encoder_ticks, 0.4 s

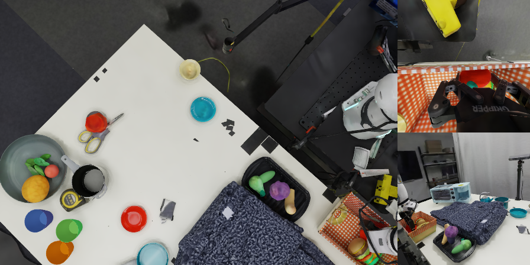R joints 31 21 17 -154 30 181 17, 286 298 29, 0 15 -99, 0 99 15, 88. Camera 551 -309 1215, -10 -9 -99, -67 74 0
2402,2286,2238,298,2390,4102,2236,88

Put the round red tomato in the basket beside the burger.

2442,2151,2187,254,2360,4006,2274,89
